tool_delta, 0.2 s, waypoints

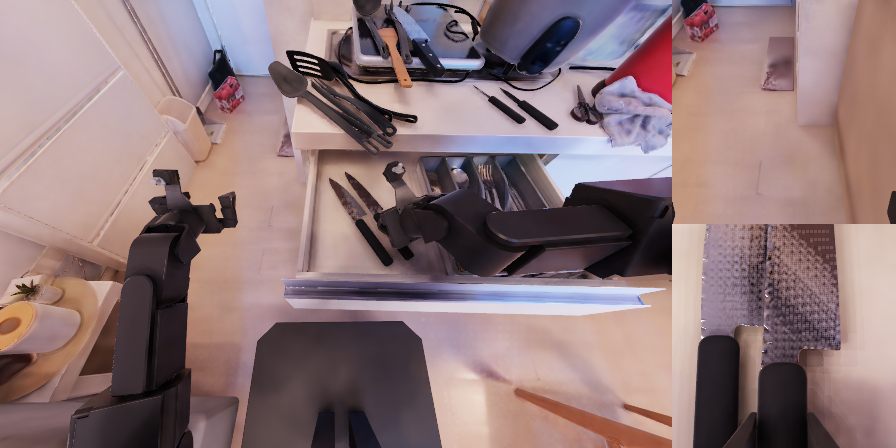R 110 392 227, -31 86 41, 87 7 49, 22. L -279 386 293, -3 37 93, 100 1 2, 99. Base. Camera 282, 1 86 50, 100 -1 0

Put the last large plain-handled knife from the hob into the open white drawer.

R499500505500500501515 L500500500 B500500500
